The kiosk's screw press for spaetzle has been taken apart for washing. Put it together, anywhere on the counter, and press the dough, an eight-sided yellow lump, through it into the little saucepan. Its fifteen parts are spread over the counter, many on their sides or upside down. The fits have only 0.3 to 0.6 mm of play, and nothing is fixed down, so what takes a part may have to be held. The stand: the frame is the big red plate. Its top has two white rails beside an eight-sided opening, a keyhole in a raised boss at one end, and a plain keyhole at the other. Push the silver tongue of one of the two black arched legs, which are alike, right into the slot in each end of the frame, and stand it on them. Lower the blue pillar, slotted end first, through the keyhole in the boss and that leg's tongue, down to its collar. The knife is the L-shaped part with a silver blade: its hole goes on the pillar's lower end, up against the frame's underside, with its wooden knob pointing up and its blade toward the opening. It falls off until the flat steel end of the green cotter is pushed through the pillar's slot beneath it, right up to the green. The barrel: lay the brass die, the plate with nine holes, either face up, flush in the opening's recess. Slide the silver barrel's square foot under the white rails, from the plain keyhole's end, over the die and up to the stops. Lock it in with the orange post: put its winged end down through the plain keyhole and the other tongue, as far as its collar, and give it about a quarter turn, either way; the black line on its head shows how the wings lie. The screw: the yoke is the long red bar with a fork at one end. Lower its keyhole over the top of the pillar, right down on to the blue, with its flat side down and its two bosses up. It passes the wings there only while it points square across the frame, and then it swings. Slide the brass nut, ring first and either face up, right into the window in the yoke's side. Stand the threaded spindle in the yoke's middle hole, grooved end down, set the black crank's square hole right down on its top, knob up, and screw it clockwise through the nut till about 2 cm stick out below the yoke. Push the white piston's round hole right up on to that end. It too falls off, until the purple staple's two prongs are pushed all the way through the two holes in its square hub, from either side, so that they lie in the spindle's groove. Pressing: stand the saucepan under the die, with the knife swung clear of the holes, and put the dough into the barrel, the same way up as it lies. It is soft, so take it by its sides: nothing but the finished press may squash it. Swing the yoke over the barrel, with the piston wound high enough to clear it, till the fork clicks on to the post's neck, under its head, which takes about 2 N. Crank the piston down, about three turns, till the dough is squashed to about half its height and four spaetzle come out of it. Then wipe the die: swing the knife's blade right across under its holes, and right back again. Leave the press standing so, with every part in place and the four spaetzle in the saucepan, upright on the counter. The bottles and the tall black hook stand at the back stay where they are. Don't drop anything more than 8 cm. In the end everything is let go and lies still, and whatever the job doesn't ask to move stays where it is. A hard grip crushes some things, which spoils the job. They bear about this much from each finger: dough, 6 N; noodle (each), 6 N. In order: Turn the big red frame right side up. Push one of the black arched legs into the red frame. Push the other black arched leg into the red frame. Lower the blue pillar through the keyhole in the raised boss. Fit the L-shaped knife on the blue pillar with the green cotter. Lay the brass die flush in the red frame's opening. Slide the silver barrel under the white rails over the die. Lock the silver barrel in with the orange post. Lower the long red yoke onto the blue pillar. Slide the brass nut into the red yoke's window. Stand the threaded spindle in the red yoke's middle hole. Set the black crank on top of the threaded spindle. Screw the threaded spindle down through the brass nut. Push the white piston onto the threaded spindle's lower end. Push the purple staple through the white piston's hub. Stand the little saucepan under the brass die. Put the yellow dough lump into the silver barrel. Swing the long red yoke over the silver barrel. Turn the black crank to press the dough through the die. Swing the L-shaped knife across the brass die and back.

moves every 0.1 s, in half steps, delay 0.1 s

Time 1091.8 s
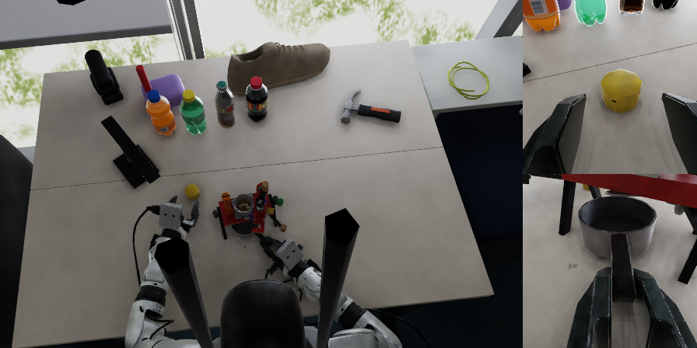C563 R497759335433526570573500569013e560736269 L449755361522527594597498477054e437729274

R500500522
R500498526
R500498524
R503504520
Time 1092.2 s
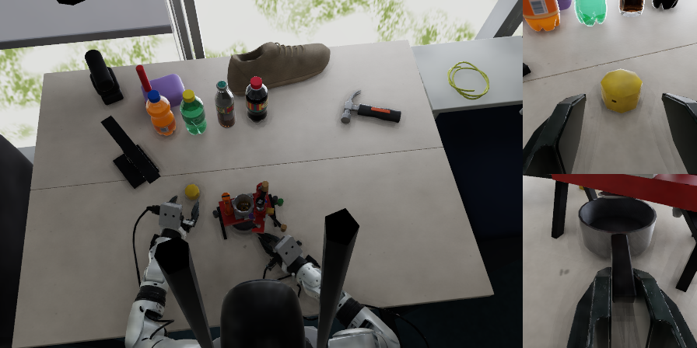C563 R497759337433526570572500569013e558737271 L449755361522527594597498477054e437729274

R503508514
R503504512
R503502510
R505502508
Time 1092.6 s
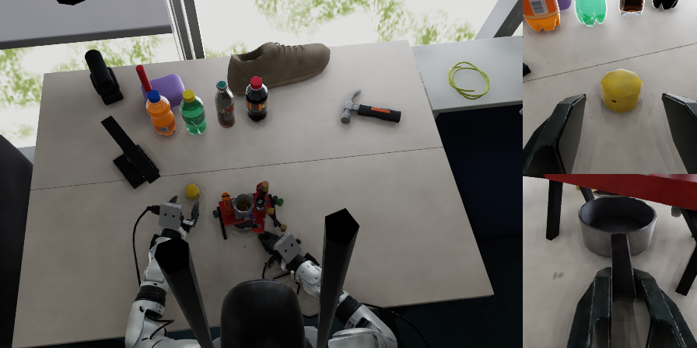C563 R496760338433525570573501569013e558737272 L449755361522527594597498477054e437729274

R505502508
R505502508
R505502508
R504502506
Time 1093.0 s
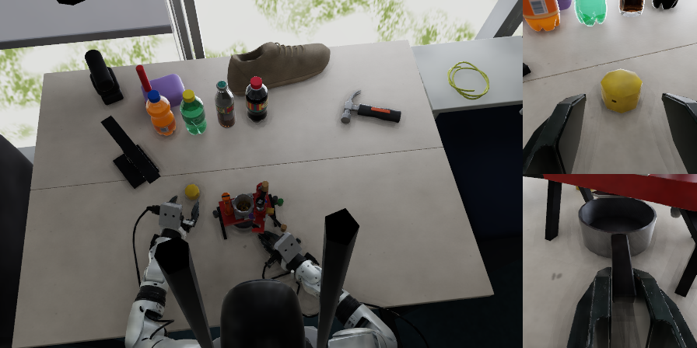C563 R496760339433525570573501569013e558737272 L449755361522527594597498477054e437729274

R504502504
hold
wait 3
L503508510500494500500
L507514521500490500500
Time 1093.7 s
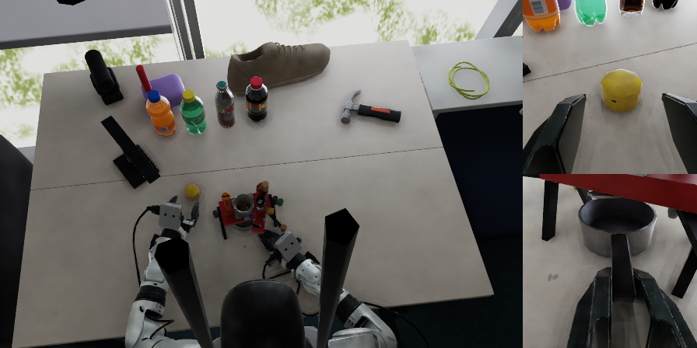C563 R497760339434525570573500569013e557737272 L449755361522527594597498478054e438730274

L505514518500490502500
L499514516498486504500
L499512516500484502500
L505514516500484502500
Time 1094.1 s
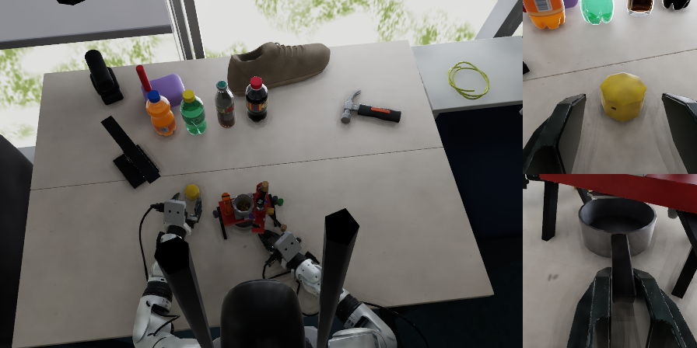C563 R497760339434525570573500569013e557737272 L450757365514526595599498486054e441731277

L501514514498486502500
L501510514500480502500
L501508514500472502500
L503508510500474502500
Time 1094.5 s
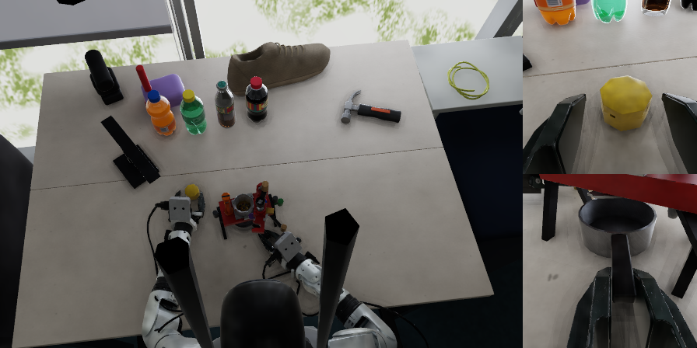C563 R497760339434525570573500569013e557737272 L450759367502527596600497499054e445732280

L499504508500478502500
L500504506498478502500
L502502504500486502495
L498500502500494504495
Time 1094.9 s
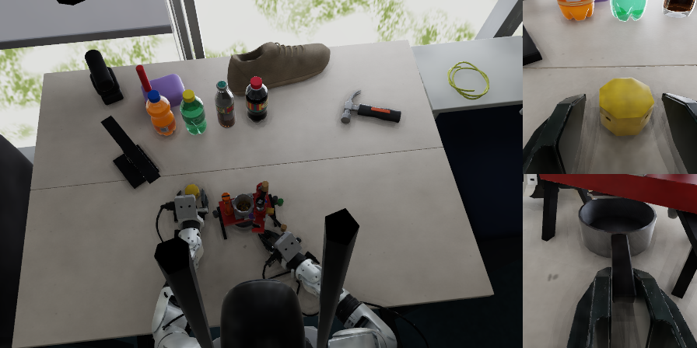C563 R497760339434525570573500569013e557737272 L450759368489527596599498512053e449733281

L498500500500500502495
L502496502500500502495
L504496502500500502495
L504498500500500502495
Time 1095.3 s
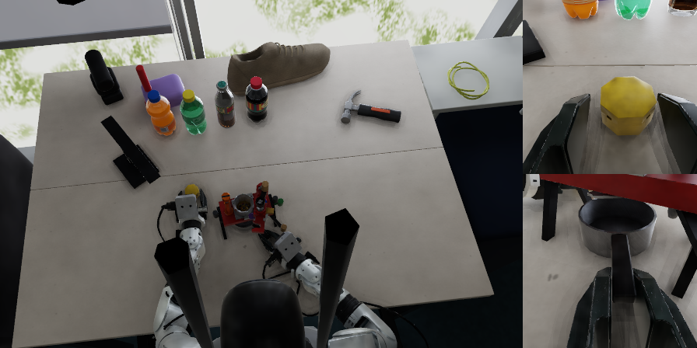C563 R497760339434525570573500569013e557737272 L450760368488527595599499513046e449733282

L504496500502502500495
L504498500502502500495
L504500500500502500495
L502500500500500502495
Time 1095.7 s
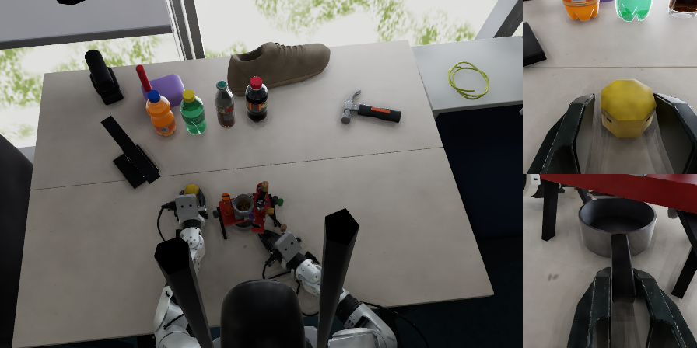C563 R497760339434525570573500569013e557737272 L450759368488526596599499513040e449733282

L502502500500500500495
L500500500500500500495
hold
hold
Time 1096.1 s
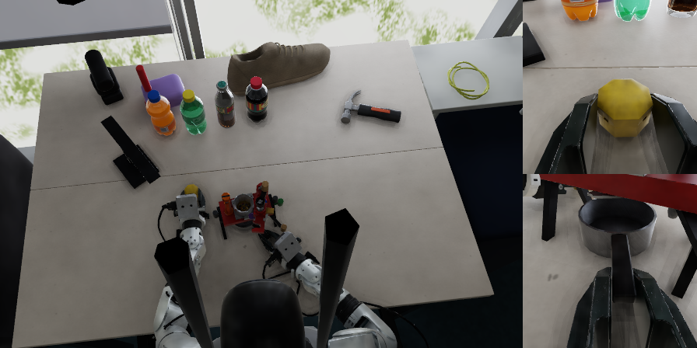C563 R497760339434525570573500569013e557737272 L450759368488527596599499512036e448733282

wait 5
R500500500500500500514 L498488500500514500500
R500500500500500500514 L494476500500526500500
R500498500500500500511 L496466498500536500500
R498492500 L494466496498538498500
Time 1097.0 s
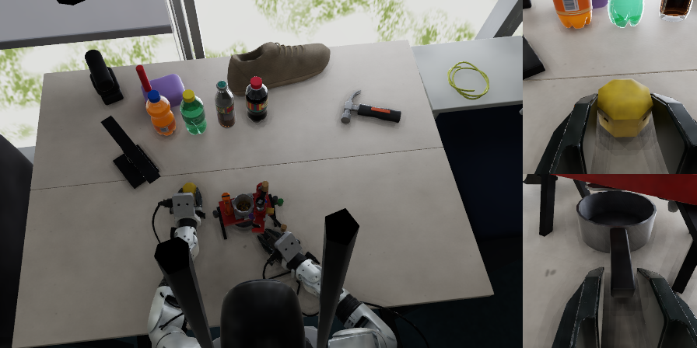C563 R497761339434527570573500568025e558737272 L449755369503527596600501497036e444731281

R507486490 L501460492500534498500
R515482481 L509454489500530496500
R524478472 L524442472504528496500
R524476470 L531442456504530498500
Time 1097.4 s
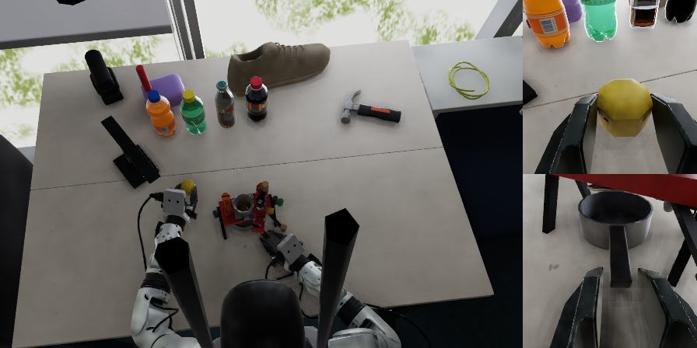C563 R500760336434527570573499568025e561735270 L450748367519527595598501480036e437727278

R526468468502492506500 L545434437508538503500
R529462466504486506500 L547426429512546505500
R528442472503470510494 L546414417515558509500
R526426480505458512494 L545406411515568513500
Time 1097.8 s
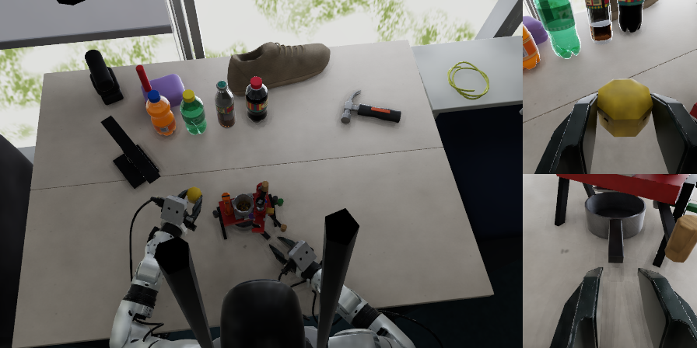C563 R506755330429526565567500574023e568730267 L458738355544525586589506454036e429721271

R520406495505442516486 L540400417513572513500
R516388505505432518489 L542400427509572511500
R509388515505430518485 L542412453500562504500
R505396514503430518491 L542418473492554497500
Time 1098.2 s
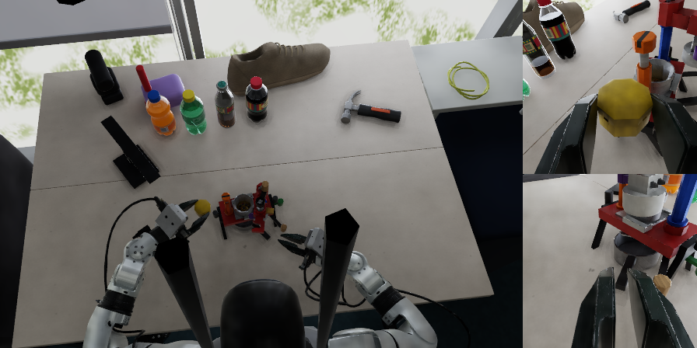C563 R507738330407519532533501594002e573722275 L466722342575526561559515421036e424712270

R487422513501442516500 L546442501483540491500
R477446510499454512500 L547466518477532490500
R472476504495470508500 L556486534477528488500
R476492502496484504500 L557502544479524492500
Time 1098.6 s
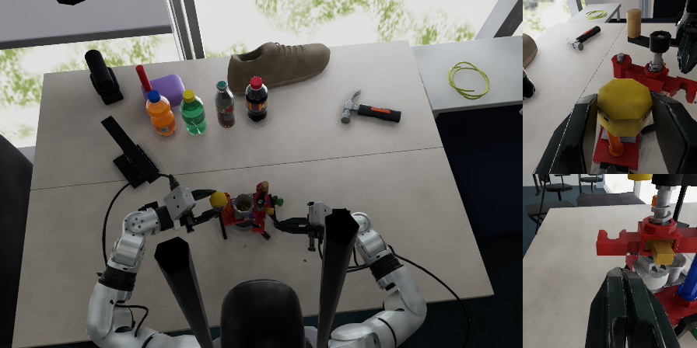C563 R503727332401511502502500600000e569720287 L478711344590524537537506407036e427708282

R488498503498494502500 L547516544484520497500
R494496504 L537524541488516499500
R500496504 L520526528492510499500
R500494504 L508522521496506500500
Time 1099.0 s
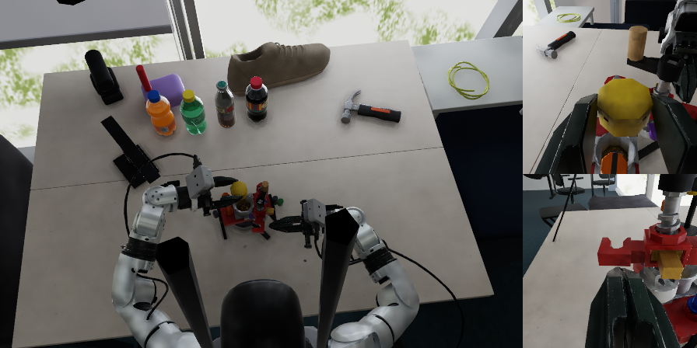C563 R501727331401510499499503600000e567720289 L487714350594526523525498403036e435708293

R502492504 L499512510
R502492504 L499500508
R502494504 L496492506
R502494504 L498490506
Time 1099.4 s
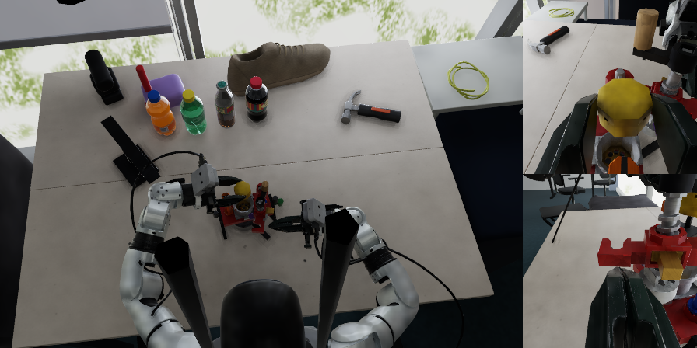C563 R501727332401511499499502600000e567720290 L487717351594527521523497403036e438708295

R502496502 L498490504
L498490504
L498492504
L498492504
